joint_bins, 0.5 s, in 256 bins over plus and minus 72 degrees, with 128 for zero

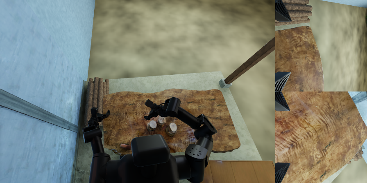R joints -43 -42 47 -120 -70 80 -12, 406 -64 200, 27 39 -88, 82 -57 0, 103. L joints 7 8 20 -115 -12 44 -43, 478 336 151, 77 -23 -60, -27 -96 1, 103. Camera 68 45 1310, 44 -3 -90, -6 -100 0

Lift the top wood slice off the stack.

118 118 147 120 105 139 114 255 128 128 128 128 128 128 128 255
